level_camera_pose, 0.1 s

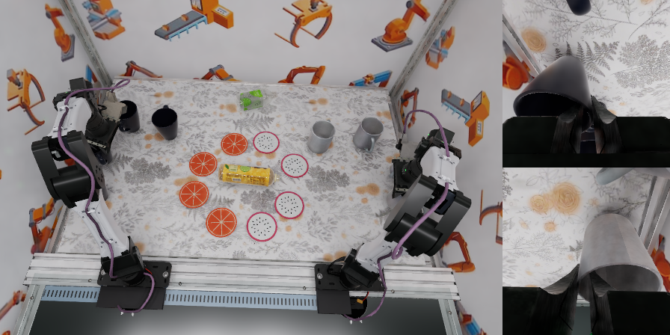R 470 860 400, 1 98 20, 100 0 -8, 10. L -448 862 544, -2 98 19, 95 8 -31, 11. Camera 953, 2 87 49, 100 -3 0
R617715350501598520600500492010 L388716386498598519595508469011

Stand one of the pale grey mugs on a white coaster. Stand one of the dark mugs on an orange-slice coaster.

R601704355496598517599501516000 L405703377501598521588509454000
